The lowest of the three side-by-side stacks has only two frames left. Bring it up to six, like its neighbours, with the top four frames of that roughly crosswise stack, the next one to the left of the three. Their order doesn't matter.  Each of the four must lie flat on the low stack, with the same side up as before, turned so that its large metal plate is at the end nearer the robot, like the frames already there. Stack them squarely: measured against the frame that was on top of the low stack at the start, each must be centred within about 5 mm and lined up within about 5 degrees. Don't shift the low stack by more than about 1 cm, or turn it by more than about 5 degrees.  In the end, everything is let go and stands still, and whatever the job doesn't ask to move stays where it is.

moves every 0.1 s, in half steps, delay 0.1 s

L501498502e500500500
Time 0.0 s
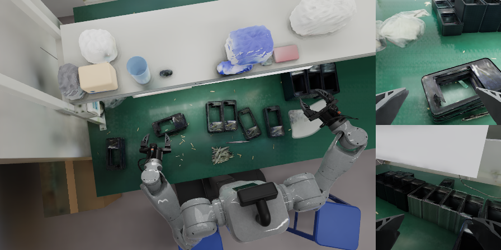C583 R640781317446526580582498557079e648799203 L467817276503558581600497499079e504803158

L504494509504500501500e495500503
L506484521508502502500e493502504
L512476531508502502500e485502508
L515468542512502501500e480504513
L521460548516504503500e479504515
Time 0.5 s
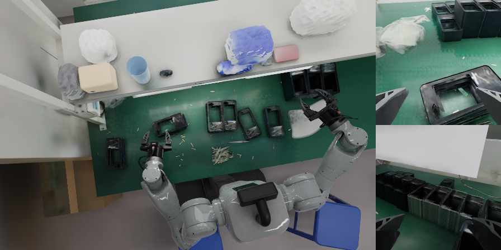C583 R640781317446526580582498557079e648799203 L469813281502553585600498498079e502803159

L523456550516502503500e475504515
L527450556518502501500e472502519
L533446558518502501500e469502520
L536446556519502499500e467502521
L541446554520502497500e464500523
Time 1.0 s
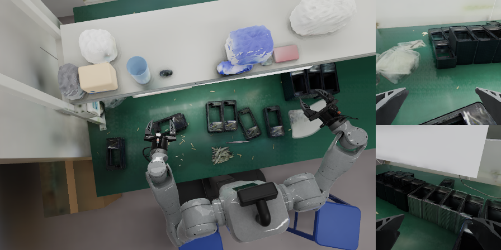C583 R640781317446526580582498557079e648799203 L475801295502540592600499498079e495803163

L540450549516500494500e464498525
L543454546512500493500e461498526
L544460542510498493500e459496527
L544468536509498492500e459492526
L543478529505496491500e461490526
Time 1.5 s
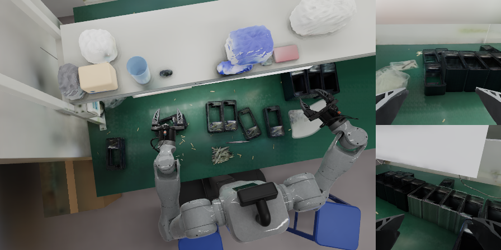C583 R640781317446526580582498557079e648799203 L484792305502530595600492501079e485802169

L541490523501494490500e461490526
L541502516497496489500e461488526
L537514509491494489500e461486526
L531524501486492492500e461484526
L529532494485494494500e464482523
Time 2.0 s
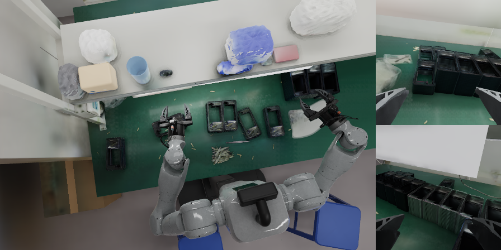C583 R640781317446526580582498557079e648799203 L493795308497536593598482510079e476798175

L523540486482492497500e467482521
L519548478478490498500e467482521
L516552473475492499500e469480522
L508554467475492501500e470480518
L503552461474492503500e473480515
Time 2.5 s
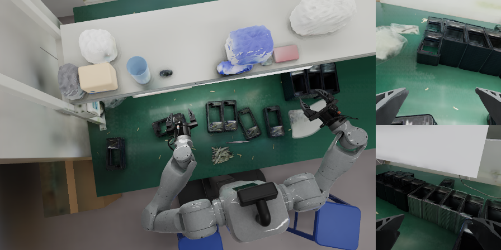C583 R640781317446526580582498557079e648799203 L496809301490556582596483523079e467793179

L500550456474492505500e477482514
L496546457477492508500e478482512
L494540457479494506500e481482509
L493536458479494506500e483484508
L490528464481494507500e487488509
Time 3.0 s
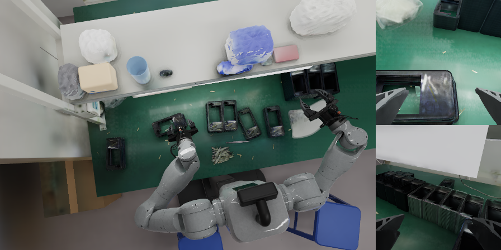C583 R640781317446526580582498557079e648799203 L494822289480572566594495533079e462789182

L492520471486496504500e490490507
L494512479491498504500e491492504
L497506489e495494503
Le497498503
hold
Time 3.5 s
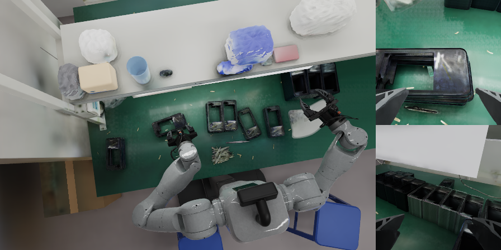C583 R640781317446526580582498557079e648799203 L493826284477577560594500535079e461788183

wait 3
L501504519500500500494
L499510537500500500494
L498516541
L499518533
L500514521
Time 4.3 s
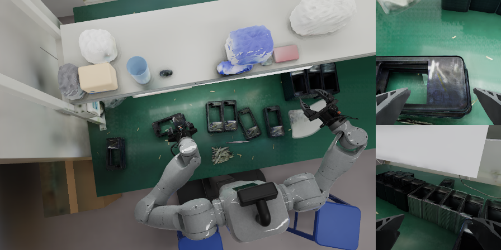C583 R640781317446526580582498557079e648799203 L493829291477577560594500535074e463790187

L499512516
L500512515
L499512512
L499510510
L498508508
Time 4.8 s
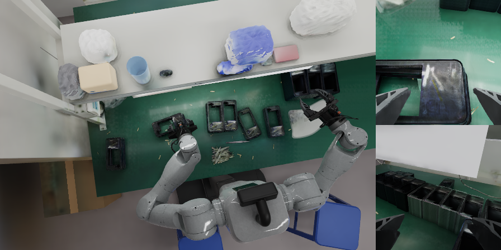C583 R640781317446526580582498557079e648799203 L493831294477577560594500535074e464792189

L498510506
L498510506
L500510506
L500506506
L499502504
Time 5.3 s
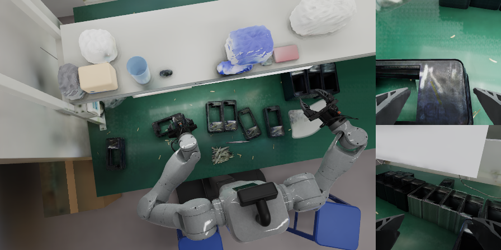C583 R640781317446526580582498557079e648799203 L493834294477577560594500535074e465792189

hold
hold
hold
L499500502500498500469
L499500502500498500469
L499500502500500500482
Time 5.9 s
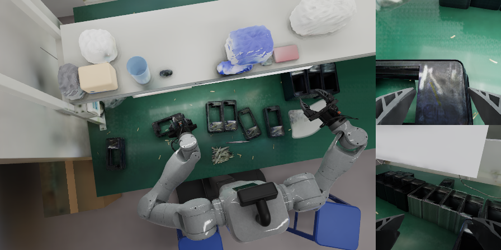C583 R640781317446526580582498557079e648799203 L493834295477577560593500536055e465793190

L500500500500500500489
L500500500500500500489
L500500500500500500489
L508484500500506500490
L518468501499512502490
L540460499501524502490
L557464496500534500490
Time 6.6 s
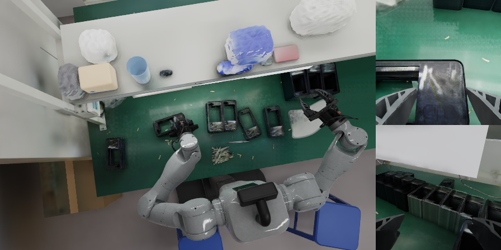C583 R640781317446526580582498557079e648799203 L497829295482577561596501526055e463791191

L577472487498544499490
L588476484500552500490
L605482477500560500490
L610484474499562502490e468462532
L617488472498564501490e471462548
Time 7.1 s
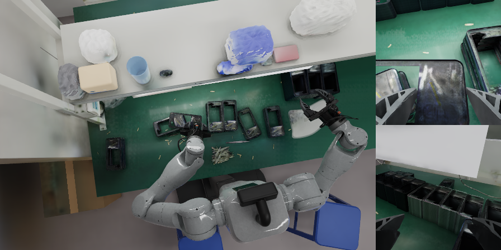C583 R640781317446526580582498557079e648799203 L522824290514578561597500478055e459787195

L617490472499568502490
L620496466500566500490
L618500466498564501490
L615504465498560501490e506474587
L607504469499554502490e510466595
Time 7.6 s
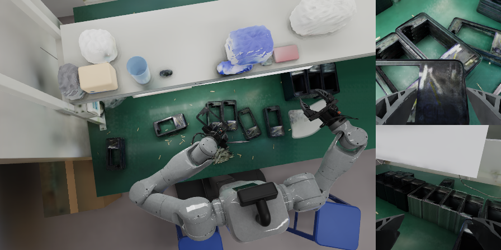C583 R640781317446526580582498557079e648799203 L554824280546579541568499426055e459782210

L593508467499546502490
L587508467499540502490
L570512466499528502490
L555512468500518500490e519482549
L529508479500510500490e506480531
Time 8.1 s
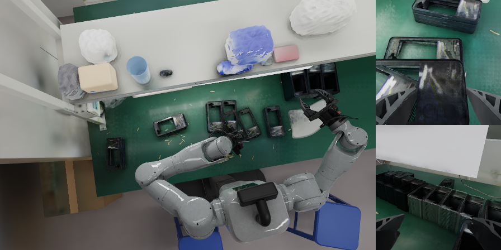C583 R640781317446526580582498557079e648799203 L575826271556579524542499409055e463779226

L506504495
hold
hold
hold
hold
